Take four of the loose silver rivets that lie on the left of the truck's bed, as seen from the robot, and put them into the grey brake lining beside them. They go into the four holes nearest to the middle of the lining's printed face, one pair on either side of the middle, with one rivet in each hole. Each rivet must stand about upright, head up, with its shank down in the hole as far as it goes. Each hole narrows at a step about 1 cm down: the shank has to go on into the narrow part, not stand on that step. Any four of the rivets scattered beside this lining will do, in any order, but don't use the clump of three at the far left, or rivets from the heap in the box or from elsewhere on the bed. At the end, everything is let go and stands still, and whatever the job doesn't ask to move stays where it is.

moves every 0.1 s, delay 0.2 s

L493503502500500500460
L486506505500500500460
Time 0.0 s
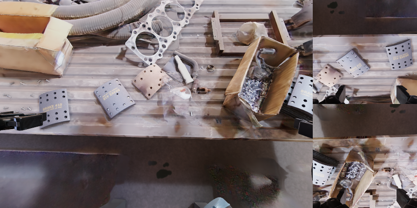C568 R589606281504587550400500507088 L407611289502589546400500505088

L470514511500500500460
L455521516499499499490
L436531522497496496460
L421539527494493493463
L412545530490488488477
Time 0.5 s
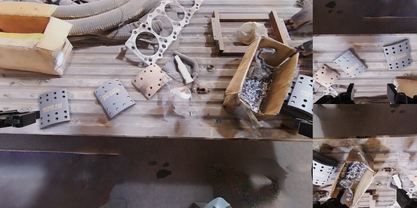C568 R589606281504587550400500507088 L401614291502589546400500504054

L406549531487483484477
L406549530484479481484
L408550529482476478500
L411551527480473475500
L414551526478471474500
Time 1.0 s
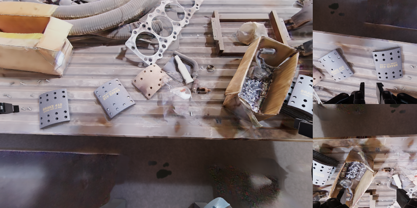C568 R589606281504587550400500507088 L373628300509593534402514487024

L418551525477470472500
L421551525476469471500
L424551524475468471500
L426551523475467470500
L429552523474466470500
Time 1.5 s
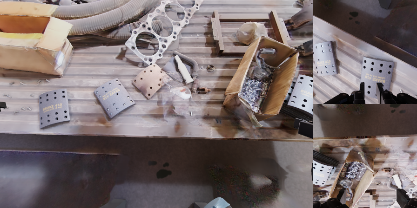C568 R589606281504587550400500507088 L348643308528594517418533453024

L431552522474466469500
L433553522473466469500
L435554522473466469500
L436556522473466469500
L438558521473466469500
